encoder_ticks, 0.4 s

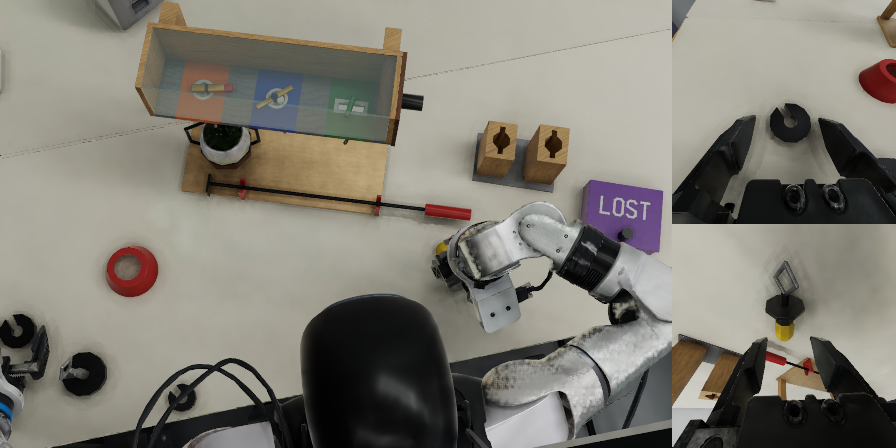R joints -52 -71 43 -26 -31 -53 74, 211 -144 58, 20 7 -98, -31 95 1, 46. L joints 16 71 -5 39 -73 -13 -41, 209 424 16, 81 -6 -58, -7 -100 1, 67. Camera -5 42 1085, 27 -4 -96, -16 -99 0
1452,1239,2532,1758,1695,1442,2891,46,2228,2858,1995,2490,1219,1900,1586,67

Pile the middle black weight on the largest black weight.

1438,1238,2525,1765,1698,1445,2892,45,2199,2849,1977,2512,1237,1903,1573,68
